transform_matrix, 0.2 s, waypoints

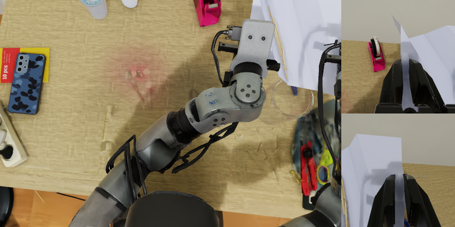R 434 -293 293, 94 -8 -32, -4 -99 13, 9. L 421 -101 296, 92 -9 -38, -5 -99 13, 9. Camera 149 32 844, 16 0 -99, 14 -99 2
right matrix: 0.332 -0.041 0.943 0.434 0.110 -0.991 -0.082 -0.293 0.937 0.131 -0.324 0.293; gripper: 0.009
left matrix: 0.384 -0.047 0.922 0.421 0.106 -0.990 -0.094 -0.101 0.917 0.134 -0.376 0.296; gripper: 0.009

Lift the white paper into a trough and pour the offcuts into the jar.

right matrix: 0.313 -0.054 0.948 0.435 0.102 -0.991 -0.090 -0.304 0.944 0.125 -0.304 0.301; gripper: 0.000
left matrix: 0.364 -0.063 0.929 0.420 0.103 -0.989 -0.107 -0.110 0.926 0.135 -0.354 0.305; gripper: 0.000
